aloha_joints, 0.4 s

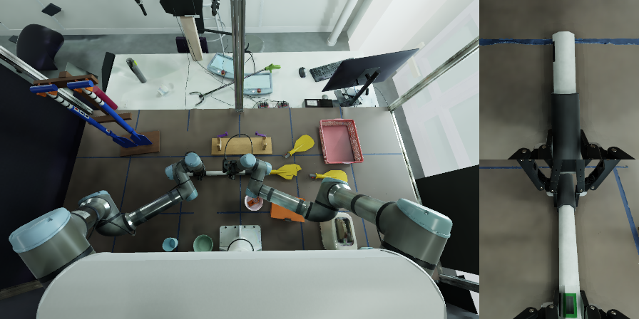R joints 30 -39 63 -48 117 -11, 474 74 24, 1 42 -91, 100 -1 0, 29. L joints -38 -117 -91 -101 -115 -151, 472 255 20, 0 1 -100, 100 0 0, 37. Camera 152 -4 1276, 32 0 -95, -2 -100 -1
[-0.660, -2.038, -1.592, -1.770, -2.014, -2.634, 0.42, 0.519, -0.674, 1.101, -0.834, 2.034, -0.189, 0.33]

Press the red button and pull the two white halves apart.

[-0.674, -2.002, -1.610, -1.786, -2.023, -2.622, 0.00, 0.518, -0.677, 1.105, -0.836, 2.037, -0.195, 0.00]
